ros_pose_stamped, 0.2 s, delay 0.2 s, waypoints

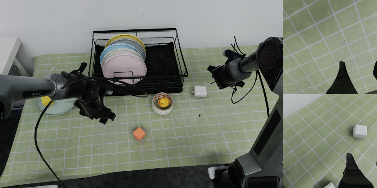R 389 -426 108, 51 -49 -70, -69 -72 0, 36. L 256 96 91, 1 0 -100, -45 -89 0, 45. Camera -30 -23 702, 52 -6 -85, -10 -99 1
right_pose: {position: {x: 0.3893, y: -0.4257, z: 0.1081}, orientation: {x: 0.857, y: -0.343, z: 0.356, w: 0.145}}
right_gripper: {position: 0.0362}
left_pose: {position: {x: 0.2558, y: 0.0960, z: 0.0911}, orientation: {x: -0.973, y: 0.232, z: -0.005, w: 0.001}}
left_gripper: {position: 0.0455}

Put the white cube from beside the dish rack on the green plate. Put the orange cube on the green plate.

right_pose: {position: {x: 0.4384, y: -0.5007, z: 0.0897}, orientation: {x: 0.813, y: -0.402, z: 0.378, w: 0.185}}
right_gripper: {position: 0.0576}
left_pose: {position: {x: 0.2086, y: -0.0141, z: 0.1001}, orientation: {x: -0.909, y: 0.412, z: -0.060, w: -0.025}}
left_gripper: {position: 0.0569}
